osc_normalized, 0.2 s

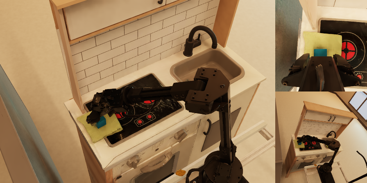R 314 202 56, 38 3 -92, 9 -100 1, 54. Camera -195 376 799, 55 -33 -76, -50 -86 1

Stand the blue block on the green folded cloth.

[-0.025, -0.045, 0.147, 0.000, -0.002, -0.001, -1.00]
